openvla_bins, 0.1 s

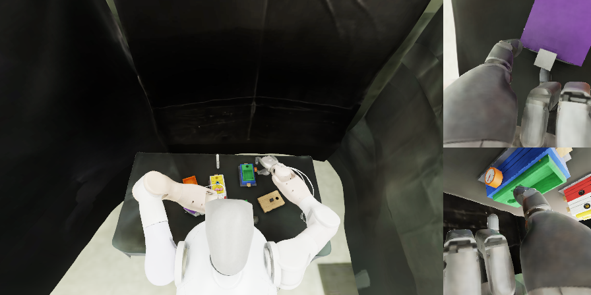R 225 123 1428, -28 33 90, 5 94 -33, 41, tips -49 -72 201, -45 -121 200, -22 -78 97, -3 -80 91, 16 -85 80. L -126 359 1304, -77 30 57, 58 -5 81, 44, tips -48 71 197, -46 125 198, -25 78 97, -3 80 93, 15 86 83. Camera 1352, -1 -56 -83

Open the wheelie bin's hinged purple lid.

128 128 128 128 128 128 116 128 128 128 128 128 128 128 128 128 128 128 128 128 128 128 125 127 128 128 128 128 120 128 128 128 128 128 128 128 128 128 128 128 128 128 128 128
